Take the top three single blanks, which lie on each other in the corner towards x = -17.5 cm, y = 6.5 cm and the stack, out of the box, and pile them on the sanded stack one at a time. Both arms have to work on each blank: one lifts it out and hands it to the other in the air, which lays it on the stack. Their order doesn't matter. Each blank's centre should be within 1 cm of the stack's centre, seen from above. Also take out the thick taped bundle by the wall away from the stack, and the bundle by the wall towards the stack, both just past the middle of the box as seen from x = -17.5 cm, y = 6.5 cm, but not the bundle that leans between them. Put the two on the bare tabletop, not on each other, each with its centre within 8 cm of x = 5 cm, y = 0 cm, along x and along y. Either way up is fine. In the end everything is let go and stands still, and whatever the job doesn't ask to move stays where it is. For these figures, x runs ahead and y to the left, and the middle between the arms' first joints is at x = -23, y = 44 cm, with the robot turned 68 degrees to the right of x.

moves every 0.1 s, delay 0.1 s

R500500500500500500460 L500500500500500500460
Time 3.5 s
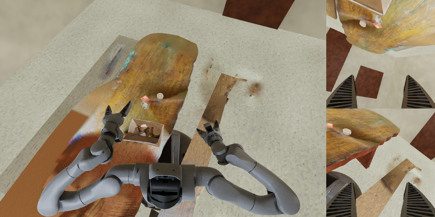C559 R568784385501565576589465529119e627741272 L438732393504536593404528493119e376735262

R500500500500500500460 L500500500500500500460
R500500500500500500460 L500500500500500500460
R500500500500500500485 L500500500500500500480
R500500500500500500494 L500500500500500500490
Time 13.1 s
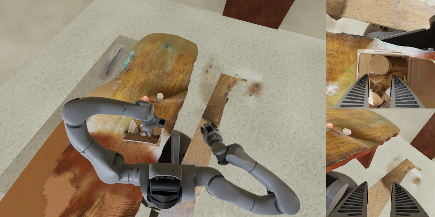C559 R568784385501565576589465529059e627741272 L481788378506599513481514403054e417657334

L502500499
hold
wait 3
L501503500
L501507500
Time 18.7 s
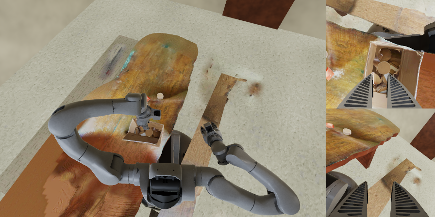C559 R568784385501565576589465529059e627741272 L475769377507599511494511401035e409656322

L500512499499504499520
L501516496498505499510
L501516497498506499500
L501510497498504499500
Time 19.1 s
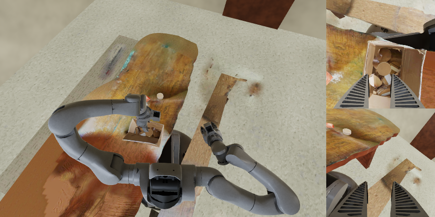C559 R568784385501565576589465529059e627741272 L475774378508599510488511401053e407658324

L501510496498503499500
L501512498498504499500
L501513497498504499500
L501512497498504499500
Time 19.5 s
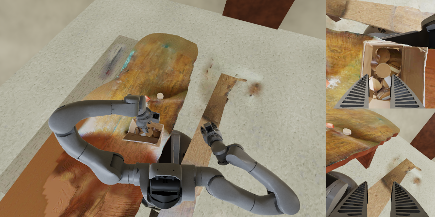C559 R568784385501565576589465529059e627741272 L475778377510599507483509402053e406660327

L501511497499504499500
L501507497499503499500
L501506498499502499500
L500507498498502499500
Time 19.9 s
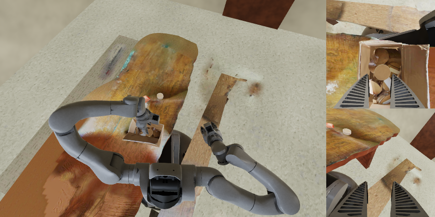C559 R568784385501565576589465529059e627741272 L475782377511599506478508403053e404662329

L500508498498503499500
L501507498
L501507497499502500500e501500502
L500506498
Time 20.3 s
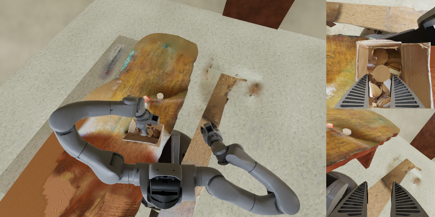C559 R568784385501565576589465529059e627741272 L475785377512599504475507403053e403663330

L500505499500502500500
L500504499500502499500
L501504498
L501504498
